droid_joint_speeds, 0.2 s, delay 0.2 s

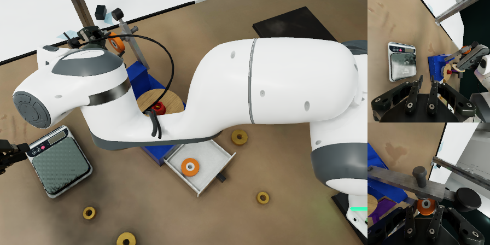R joints 54 55 -2 -54 -60 103 -21, 655 -29 260, 72 -48 -50, 66 25 70, 55. L joints 12 -7 -32 -146 -87 142 40, 472 269 220, 26 -70 -66, 10 -66 74, 30. Camera 136 4 788, 39 -18 -90, -42 -91 0

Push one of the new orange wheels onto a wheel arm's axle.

[-0.03, -0.09, 0.00, -0.14, -0.02, 0.06, 0.04, 0.82, 0.00, 0.00, 0.00, 0.00, 0.00, 0.00, 0.00, 0.67]
